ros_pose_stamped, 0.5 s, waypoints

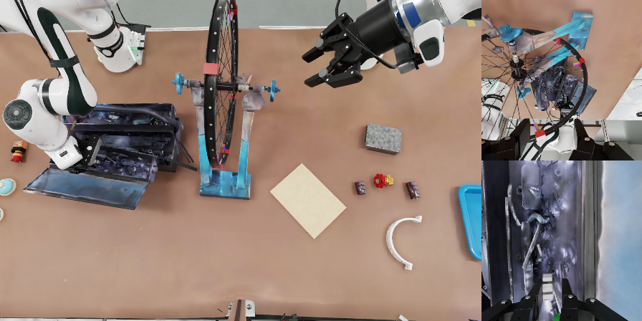R 519 -507 121, 0 0 -100, 99 -17 0, 25. L 481 156 577, 0 -67 -74, 100 1 0, 54. Camera 842 25 1062, -33 -2 -94, 0 100 -1
right_pose: {position: {x: 0.5187, y: -0.5069, z: 0.1208}, orientation: {x: 0.763, y: 0.646, z: -0.002, w: 0.000}}
right_gripper: {position: 0.0249}
left_pose: {position: {x: 0.4808, y: 0.1555, z: 0.5772}, orientation: {x: 0.656, y: 0.663, z: -0.254, w: 0.255}}
left_gripper: {position: 0.0543}

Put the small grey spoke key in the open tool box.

right_pose: {position: {x: 0.5155, y: -0.5076, z: 0.2566}, orientation: {x: 0.764, y: 0.645, z: -0.004, w: -0.002}}
right_gripper: {position: 0.0246}
left_pose: {position: {x: 0.4806, y: 0.1558, z: 0.5771}, orientation: {x: 0.656, y: 0.663, z: -0.253, w: 0.255}}
left_gripper: {position: 0.0542}
